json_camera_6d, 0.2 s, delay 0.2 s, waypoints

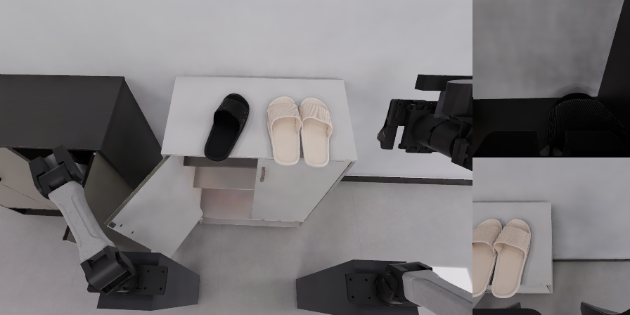R 361 -43 609, 4 -34 94, 100 3 -3, 73. L -547 -79 1120, 11 -79 60, 99 7 -8, 2. Camera 736, -1 -46 -89
{"right": {"position": [0.361, -0.043, 0.609], "rotation": [0.020, -0.939, -0.345, 0.999, 0.032, -0.030], "gripper": 0.073}, "left": {"position": [-0.547, -0.079, 1.120], "rotation": [-0.018, -0.608, -0.794, 0.994, 0.073, -0.079], "gripper": 0.002}}

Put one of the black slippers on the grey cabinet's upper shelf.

{"right": {"position": [0.361, -0.044, 0.609], "rotation": [0.010, -0.939, -0.344, 0.999, 0.021, -0.028], "gripper": 0.074}, "left": {"position": [-0.548, -0.077, 1.120], "rotation": [-0.050, -0.606, -0.794, 0.995, 0.039, -0.092], "gripper": 0.000}}
